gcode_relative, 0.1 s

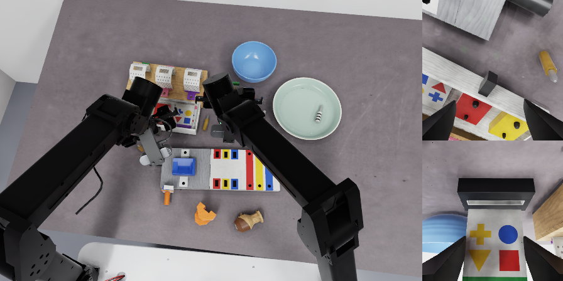R 519 -10 69, 70 3 -71, -4 100 0, 55. L 388 184 72, 26 -1 -96, -44 89 -13, 64. Camera 144 5 763, 31 3 -95, 9 -100 0

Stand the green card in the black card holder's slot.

T1 G91 G1 X0.1 Y0.1 Z-1.4 A0.0 B0.0 C0.0 S14.3
T2 G91 G1 X0.0 Y0.0 Z0.0 A0.0 B0.0 C0.0 S62.9
